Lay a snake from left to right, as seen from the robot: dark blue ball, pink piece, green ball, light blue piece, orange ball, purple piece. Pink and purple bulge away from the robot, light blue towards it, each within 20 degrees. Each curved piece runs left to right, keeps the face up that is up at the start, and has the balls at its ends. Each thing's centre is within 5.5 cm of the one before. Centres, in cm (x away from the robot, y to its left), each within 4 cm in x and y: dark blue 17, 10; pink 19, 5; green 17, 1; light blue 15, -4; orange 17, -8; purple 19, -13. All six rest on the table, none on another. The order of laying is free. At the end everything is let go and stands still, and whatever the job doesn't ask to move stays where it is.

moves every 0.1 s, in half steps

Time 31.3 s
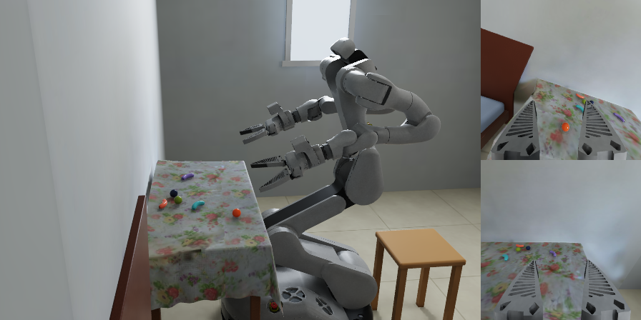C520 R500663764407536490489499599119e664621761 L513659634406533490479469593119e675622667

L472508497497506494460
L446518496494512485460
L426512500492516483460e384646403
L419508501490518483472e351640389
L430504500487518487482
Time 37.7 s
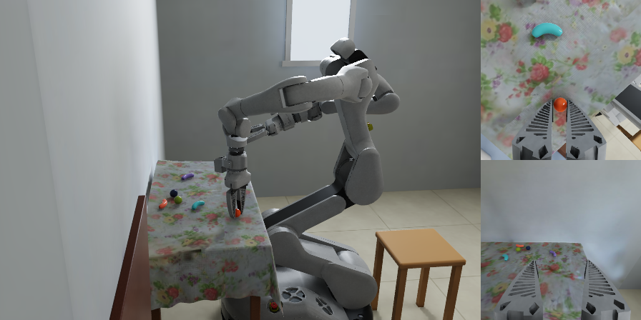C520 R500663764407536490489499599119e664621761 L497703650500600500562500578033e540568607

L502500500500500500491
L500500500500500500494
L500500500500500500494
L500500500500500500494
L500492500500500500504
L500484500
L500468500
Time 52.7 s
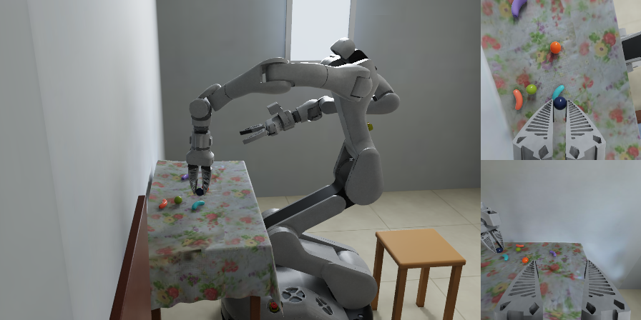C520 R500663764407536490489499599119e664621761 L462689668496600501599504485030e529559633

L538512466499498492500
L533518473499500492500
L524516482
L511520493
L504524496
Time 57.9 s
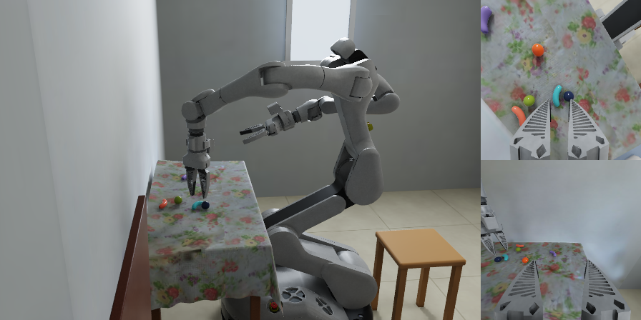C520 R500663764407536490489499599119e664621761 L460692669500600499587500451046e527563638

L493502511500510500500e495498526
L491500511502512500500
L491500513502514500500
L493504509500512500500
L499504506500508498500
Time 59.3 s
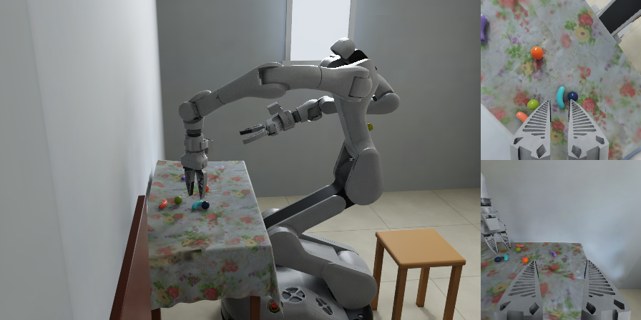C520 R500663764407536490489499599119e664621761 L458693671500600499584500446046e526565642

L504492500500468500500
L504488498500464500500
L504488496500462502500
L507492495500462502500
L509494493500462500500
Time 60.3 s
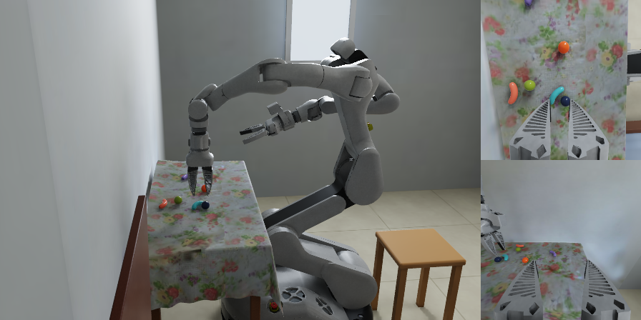C520 R500663764407536490489499599119e664621761 L462691670500600500600500504046e527561639

L511500489500462500500
L513504489500462498500
L515506490500462498500
L513508489498462500500
L511506489498476500500
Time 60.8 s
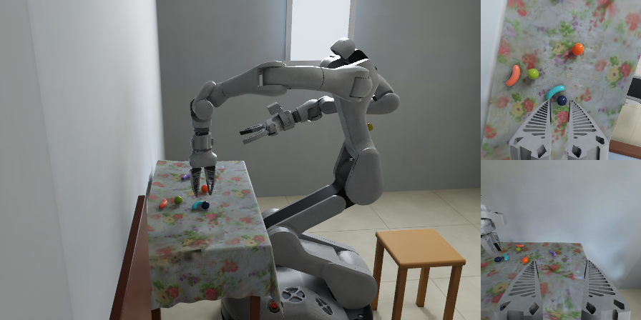C520 R500663764407536490489499599119e664621761 L464691669499600500593501536046e527562638

L511508489500476498500
L511506493500468498500
L511508491498476498500
L511510491498482498500
L507508495500478500500e499496508
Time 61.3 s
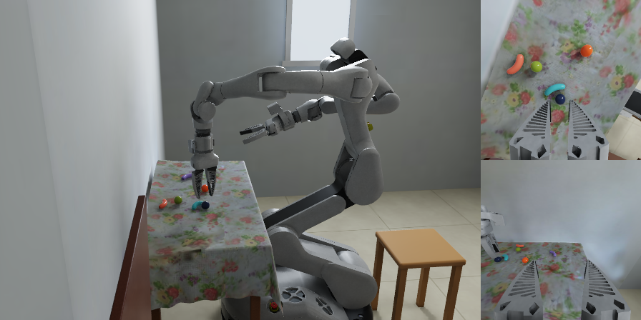C520 R500663764407536490489499599119e664621761 L467692668500600500583500556046e527565637

L507506493500484500500e499492508
L495496493
L496496500
hold
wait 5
L500516502
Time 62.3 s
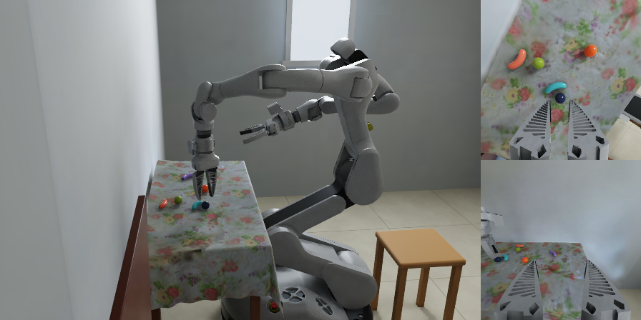C520 R500663764407536490489499599119e664621761 L466692667500600500580500560046e527564638

L498528502
L500526500
L500524498
L498522496e496500520
L498522496e498498522
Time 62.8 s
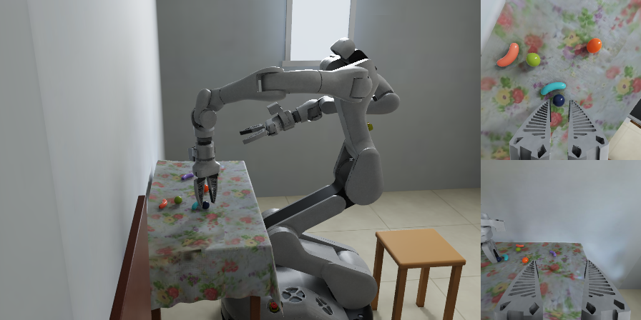C520 R500663764407536490489499599119e664621761 L468699666501600500580499560046e526567639

L490508503
L496508504
L500512500
L500516500
L500514498e498500516
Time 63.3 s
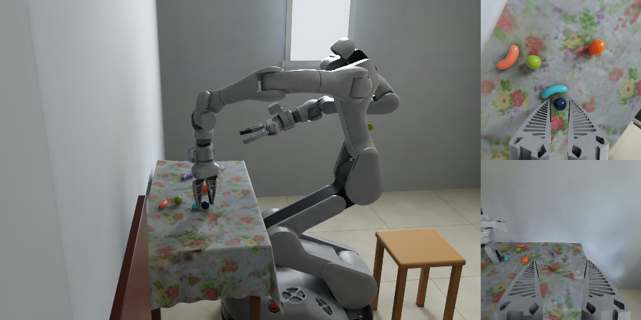C520 R500663764407536490489499599119e664621761 L466701667500600500580500560046e526567641

L500510498e498496516
L492498501
L496498502
hold
hold
hold
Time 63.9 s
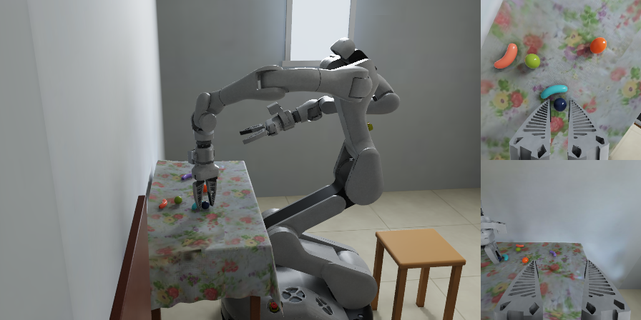C520 R500663764407536490489499599119e664621761 L466702667500600500580500560046e525567643

L500500500500500500478
L500500500500500500478
L500500500500500500491
L500500500500500500495
L500500500500500500494
L500500500500500500494
L500492500500500500504
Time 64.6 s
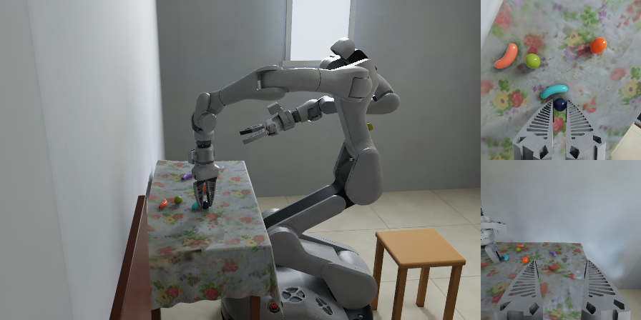C520 R500663764407536490489499599119e664621761 L466702667500600500580500560031e525567643

L500484500
L500468500
L502454498
L507456489
L512462479e512462485
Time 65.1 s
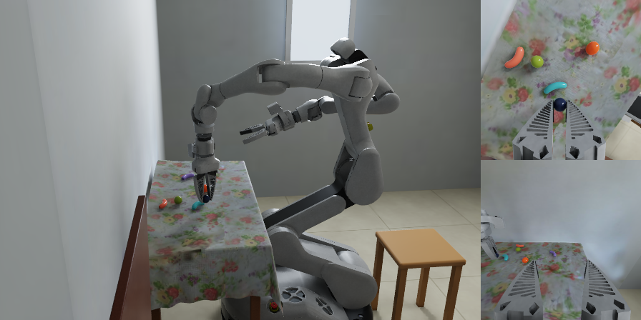C520 R500663764407536490489499599119e664621761 L468694666500600500580500559031e527562641

L508490485e506482497
L493508493
L498520502
L500520500
L502518500
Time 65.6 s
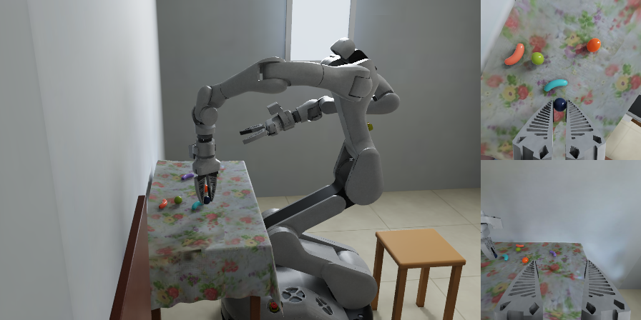C520 R500663764407536490489499599119e664621761 L468696664500600500580500560031e527561641

L500512500
L500512500
L500514498
L500516498e497504514
L500512498e498502514
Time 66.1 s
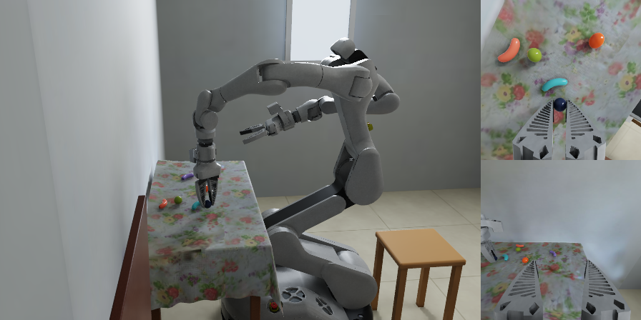C520 R500663764407536490489499599119e664621761 L469699664501600500580500560031e527562642

L494502503
L496498502
hold
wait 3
L500504500500500500509
L500506500
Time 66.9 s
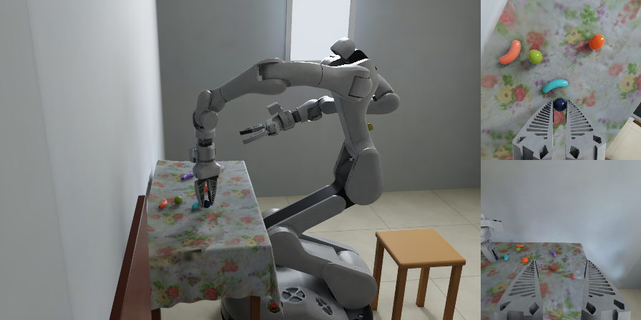C520 R500663764407536490489499599119e664621761 L468699664500600500580500560031e527562643

L500510500
L500514500
L500510500
L500508500
L500506500
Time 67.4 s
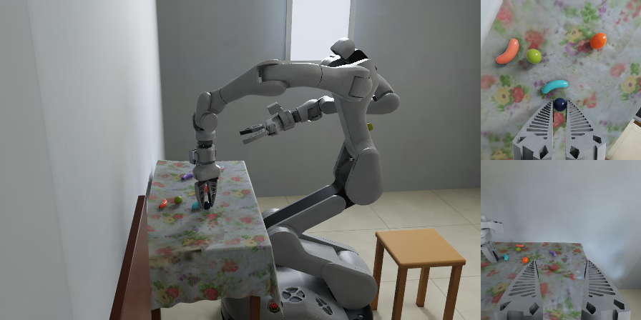C520 R500663764407536490489499599119e664621761 L468701664500600500580500560031e526563643

L500506498
hold
hold
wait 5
L500500500500500500517
L500500500500500500517
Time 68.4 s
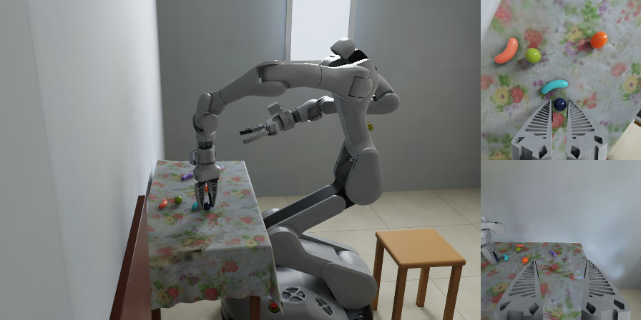C520 R500663764407536490489499599119e664621761 L468702664500600500580500560037e526564643

L500500500500500500510
hold
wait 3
L500492500
L500484500
L500466500
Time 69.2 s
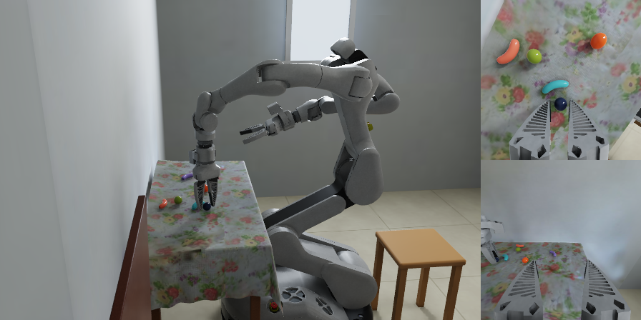C520 R500663764407536490489499599119e664621761 L468701664500600500580500560046e526563643

L502454500
L500464502500510498500
L500478504500520498500
L497486508500530500500
L495486512502536500500
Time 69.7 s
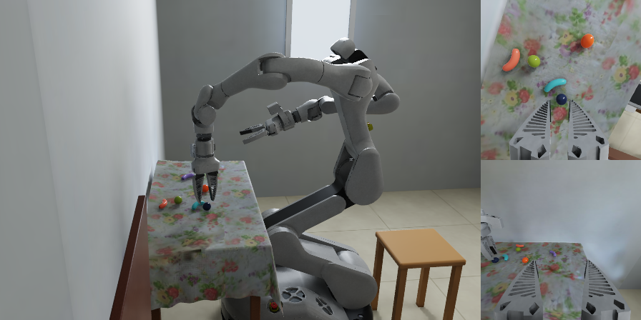C520 R500663764407536490489499599119e664621761 L467695664500600499587500549046e528558643

L493486513502538500500
L491486513502538500500
L490490515500538500500
L490492515500538500500
L490492517502538498500
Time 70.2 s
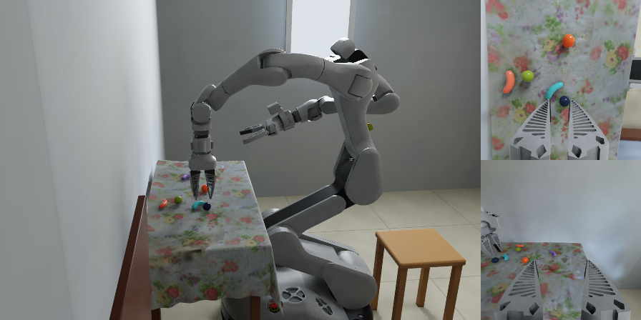C520 R500663764407536490489499599119e664621761 L464692666500600499599500514046e528556645

L490494515502536498500
L489494513500536500500
L491496513500538500500e498508496
L489496513500538500500e497510494
L493500513502536498500
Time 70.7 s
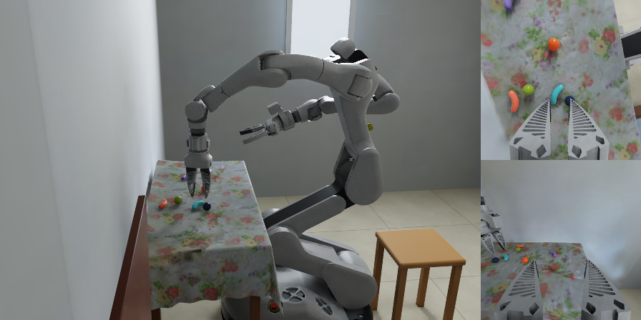C520 R500663764407536490489499599119e664621761 L461691668499600499598500480046e528557646

L493500513502536498500
L493502513502534498500
L497502508500520498500
L497504506500520500500
L495504506500526500500
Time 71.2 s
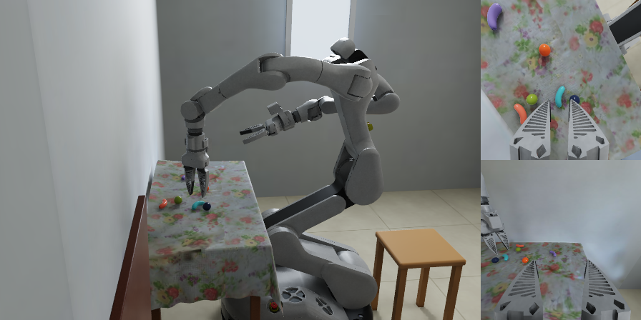C520 R500663764407536490489499599119e664621761 L458691671499600500590501456046e527560647

L497504508500524498500
L497506506500522498500
L500508504500524500500
L502506502500514500500
hold
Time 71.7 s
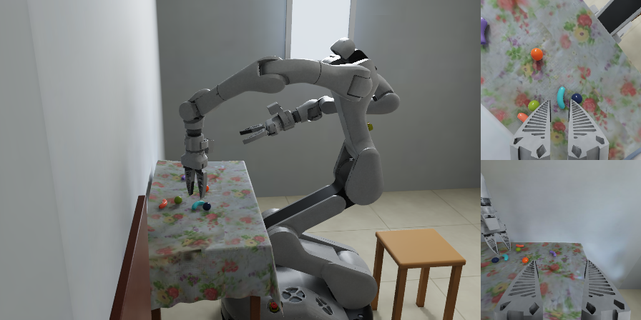C520 R500663764407536490489499599119e664621761 L458693672500600500582500442046e526562648

hold
hold
hold
L500516500498500498489
L500528500498500498489
L504524500500500500495
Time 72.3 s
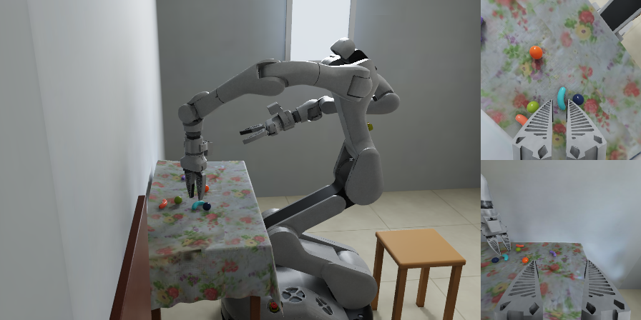C520 R500663764407536490489499599119e664621761 L457696672500600500582500442035e525565649

L504522500
L502520498
L500520496
L500516498
L500514498
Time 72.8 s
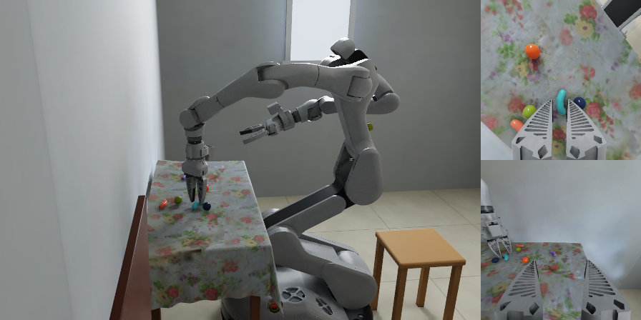C520 R500663764407536490489499599119e664621761 L458700672500600500581500442035e525567649

L498512498
L498512498
L500510500
L500510500
L500506498
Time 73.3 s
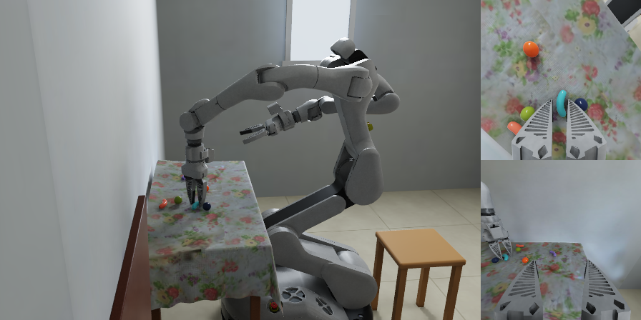C520 R500663764407536490489499599119e664621761 L457703672500600500582500442035e525569650

hold
hold
hold
L500500500500500500478
L500500500500500500478
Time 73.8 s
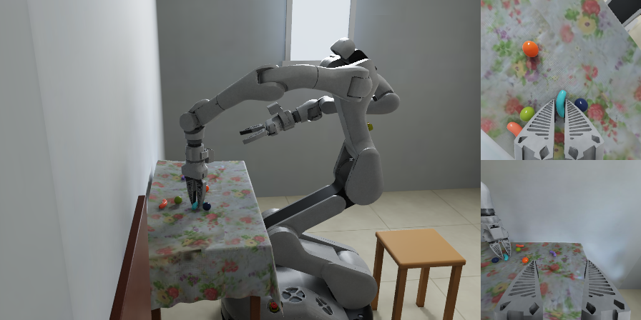C520 R500663764407536490489499599119e664621761 L458703672500600500582500442023e525569650

L500500500500500500490
L500500500500500500495
L500500500500500500495
L500500500500500500494
L500490500500500500504
L500482500
L498466500
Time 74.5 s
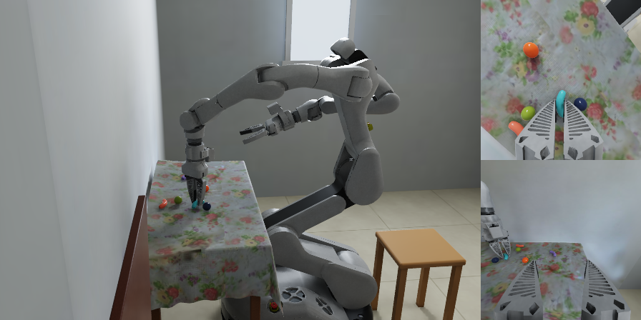C520 R500663764407536490489499599119e664621761 L458701672500600500581500442019e525568649

L498454500
L498462502500510500500
L498474504502520502500
L501480506502530502500
L501478508502536502500
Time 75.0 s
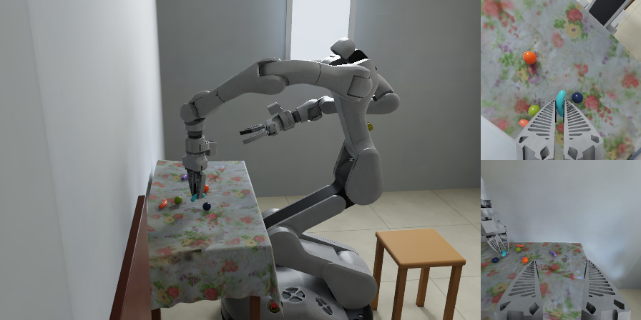C520 R500663764407536490489499599119e664621761 L458695672499600500573501432019e526563648

L503480510500538504500
L503482512500538504500
L508484515502538502500
L508486517502538502500
L506488517500538504500
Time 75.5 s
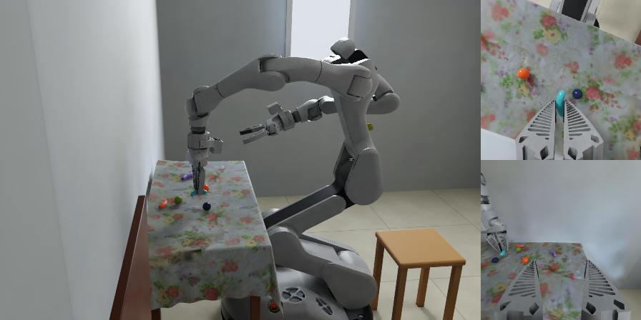C520 R500663764407536490489499599119e664621761 L459691675496600501546503411019e527561648

L508490517498538504500
L510490519498538502500
L510492519500538502500e500500502
L508492521500538502500e500500500
L512496521500538500500
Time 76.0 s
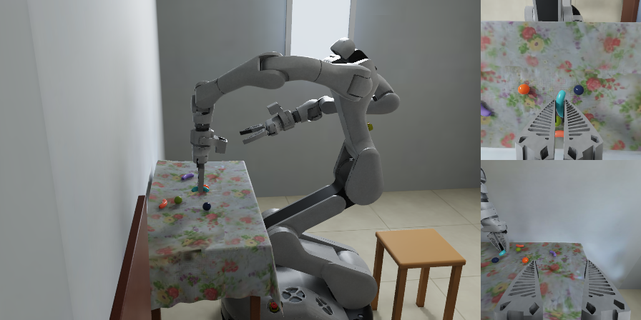C520 R500663764407536490489499599119e664621761 L461689678493600501513501401019e527559649

L512496521500538500500
L512496523500538500500
L512496523498538500500
L512498523498538500500
L513498526498538500500
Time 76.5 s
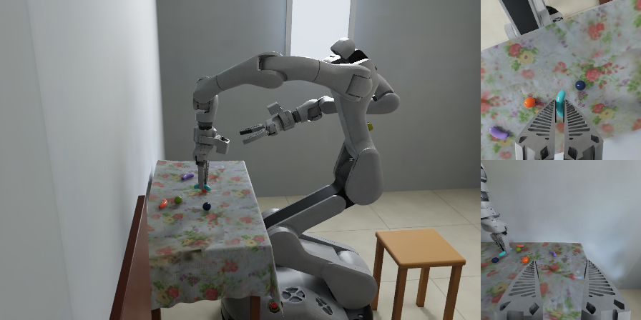C520 R500663764407536490489499599119e664621761 L463689683493600501475499403019e527559653

L514500524498538500500
L514500524498538500500
L516500524498538498500
L516500524498538496500
L516502524498538496500
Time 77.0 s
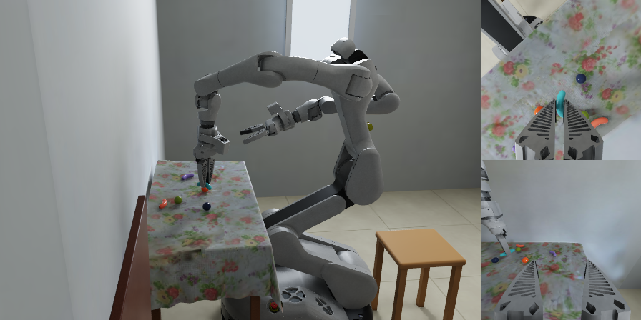C520 R500663764407536490489499599119e664621761 L465689687493600500443497418019e527559657

L516504524500538498500
L515504526500538498500
L513502526498538498500e507488527
L509500527498538498500e508486533
L505498525498538498500
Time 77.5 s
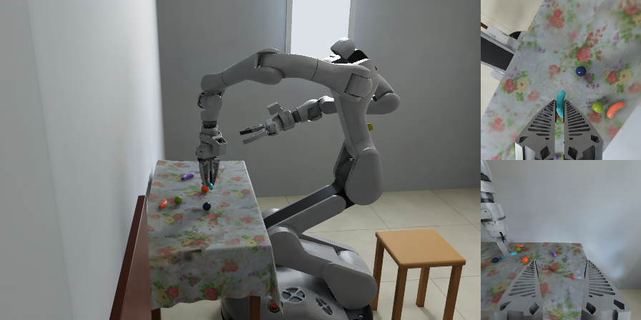C520 R500663764407536490489499599119e664621761 L468690691496600500419497442019e528557661

L507500527500538498500
L509504525500540498500
L510504523500540498500
L508506521500538498500
L508508521500538498500
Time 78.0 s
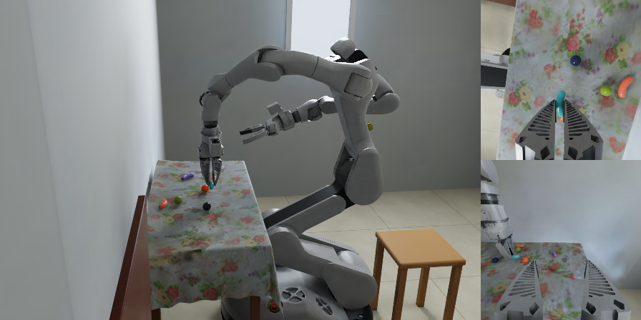C520 R500663764407536490489499599119e664621761 L470691695498600500405499470019e529556665

L506508517500534498500
L503508512500528498500
L501510508500516498500
L499510506
L500512504
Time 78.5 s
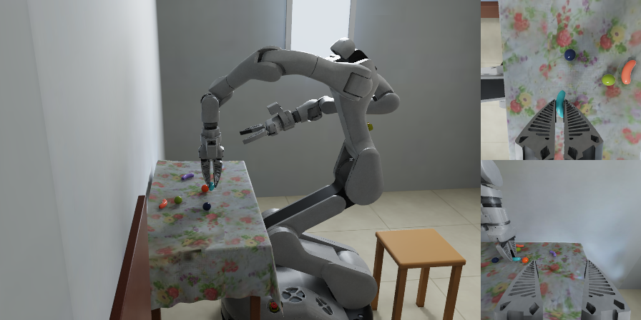C520 R500663764407536490489499599119e664621761 L471694697500600500401500489019e530557667

L500514504
L498512502
L496506502
L496502502
L498500504
L498500504
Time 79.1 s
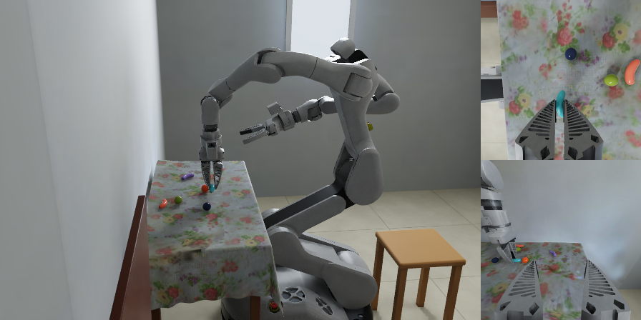C520 R500663764407536490489499599119e664621761 L471696697501600500401500489019e529558667

hold
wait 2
L498512502500500500509
L498520502
L498518498500502500500
L498514498
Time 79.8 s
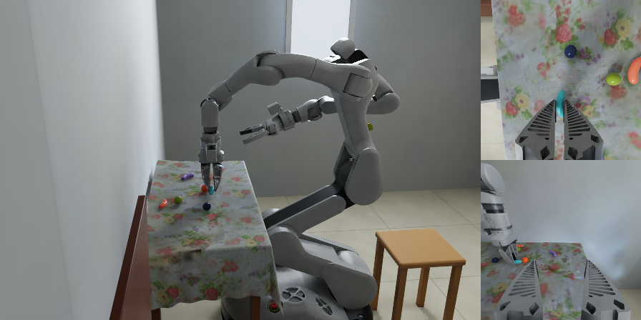C520 R500663764407536490489499599119e664621761 L471699698500600500401500490019e529560668

L500514498
L500514498
L500510498
L498510498
L498512498
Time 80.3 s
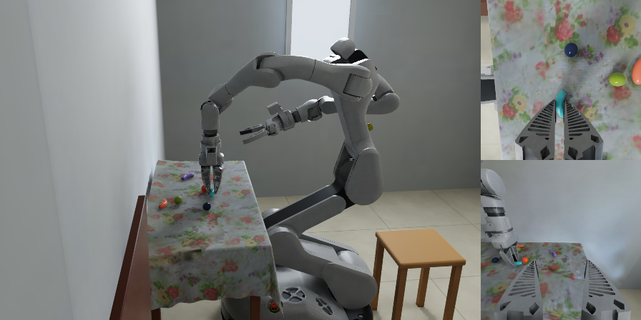C520 R500663764407536490489499599119e664621761 L471701698500600500401500490019e528562668

L498508498
L498504498
L498504498
L500504498
Le497504492
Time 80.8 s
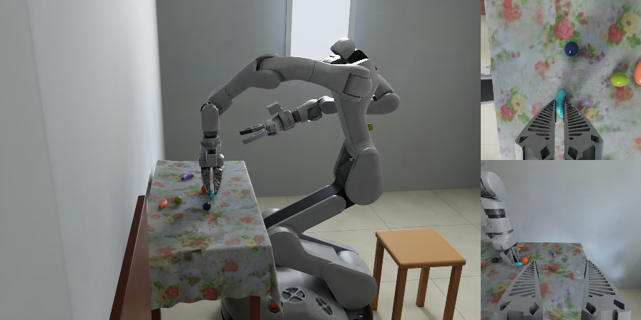C520 R500663764407536490489499599119e664621761 L471703698500600500400500490019e528563668

Le497502492
hold
hold
hold
hold
L502500500500500500529
